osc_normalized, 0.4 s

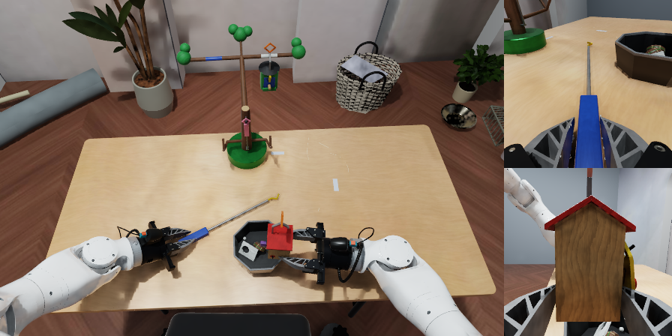R 358 -80 136, 8 100 5, 100 -8 1, 50. L 436 168 13, 45 -78 -43, -87 -49 0, 22. Camera 5 -15 974, 57 1 -82, 1 -100 -1

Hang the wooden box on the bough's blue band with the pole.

[0.000, 0.000, 0.000, 0.000, 0.000, 0.000, 0.78, 0.010, 0.010, 0.228, 0.044, -0.049, 0.002, 1.00]
